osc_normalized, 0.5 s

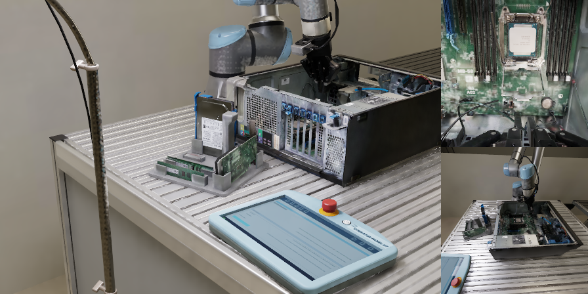R 332 81 116, 0 26 -97, -100 -1 0, 10. Camera 1391 -1158 567, -72 59 -37, 63 78 0

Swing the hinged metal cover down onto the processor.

[0.003, -0.046, -0.109, 0.000, 0.000, 0.000, 0.77]
